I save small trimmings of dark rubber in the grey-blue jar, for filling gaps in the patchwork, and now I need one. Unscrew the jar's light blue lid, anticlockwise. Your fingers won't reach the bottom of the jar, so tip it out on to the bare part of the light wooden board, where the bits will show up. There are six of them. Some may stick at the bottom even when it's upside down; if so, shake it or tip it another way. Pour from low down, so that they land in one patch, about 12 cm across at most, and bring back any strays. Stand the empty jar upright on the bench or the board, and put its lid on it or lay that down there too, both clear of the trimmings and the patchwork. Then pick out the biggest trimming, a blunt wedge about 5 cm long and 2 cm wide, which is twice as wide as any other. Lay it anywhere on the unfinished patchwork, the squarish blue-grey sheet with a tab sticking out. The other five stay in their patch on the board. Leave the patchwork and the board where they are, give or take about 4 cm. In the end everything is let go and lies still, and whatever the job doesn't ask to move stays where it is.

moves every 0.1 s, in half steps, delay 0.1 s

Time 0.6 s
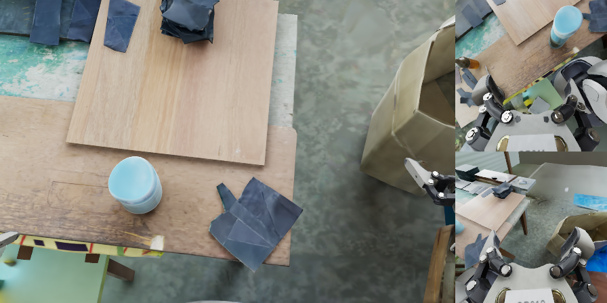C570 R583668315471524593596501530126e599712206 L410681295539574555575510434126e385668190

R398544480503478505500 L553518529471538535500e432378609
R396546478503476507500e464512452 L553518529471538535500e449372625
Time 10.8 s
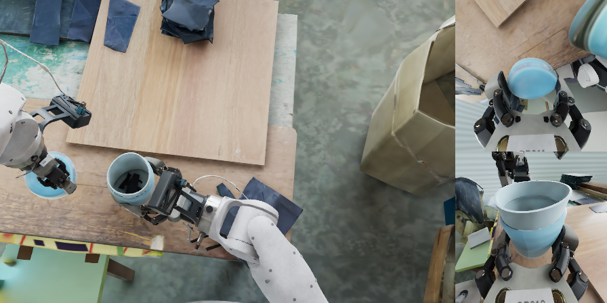C570 R455712313408499539539502592087e558718223 L420709313498600500581501441093e431586265

L484590509503488496490
L492576509502492498490
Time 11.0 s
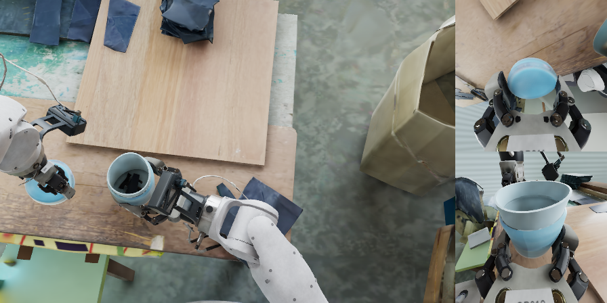C570 R455712313408499539539502592087e558718223 L416722313498600499584501446093e426594271

L496552509
L500536510
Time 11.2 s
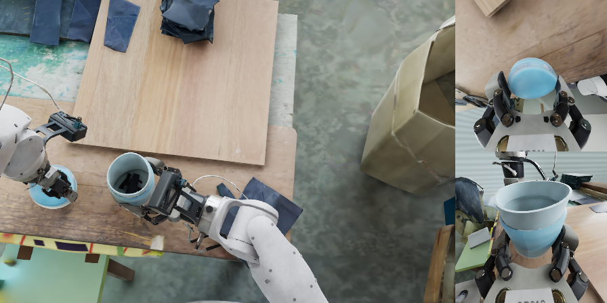C570 R455712313408499539539502592087e558718223 L416728313498600498585501447093e425598274

L502520513
L504514511
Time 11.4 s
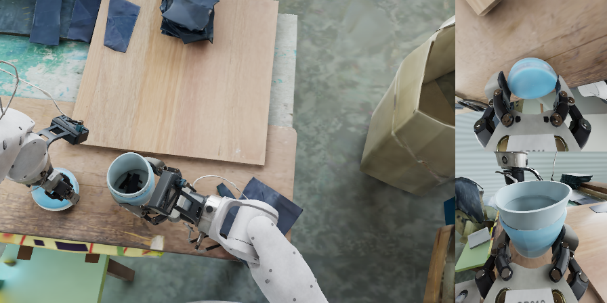C570 R455712313408499539539502592087e558718223 L415730313498600499585501447093e425600275

L504506511e490506500
L504502511e490504498
